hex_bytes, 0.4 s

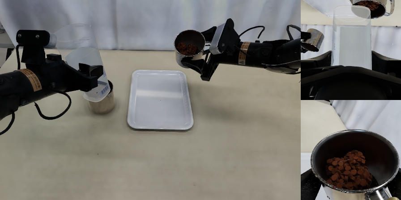R 124 324 488, -78 31 54, 38 -45 81, 79. L -139 296 363, 44 38 81, -90 17 40, 67. Camera 492, 2 74 67, 100 -3 0

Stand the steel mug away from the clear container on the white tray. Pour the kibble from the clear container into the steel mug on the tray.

90975F92F9278EE5889C88975DC80E7F9A336A3BB5
